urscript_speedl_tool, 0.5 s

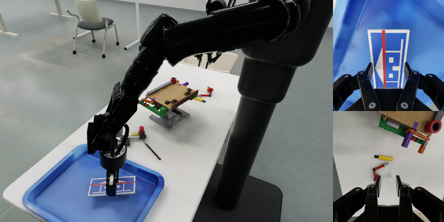R 174 472 988, -10 99 12, -91 -14 40, 32. L -166 635 450, -13 99 -1, 8 0 -100, 63. Camera 677, 0 60 80, 100 -1 0

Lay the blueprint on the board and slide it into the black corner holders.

speedl(in_tool([0.000, 0.000, 0.000, 0.00, 0.00, 0.00]), a=5) # right
rq_move(163) # right
speedl(in_tool([0.000, 0.000, 0.000, 0.00, 0.00, 0.00]), a=5) # left
rq_move(190) # left
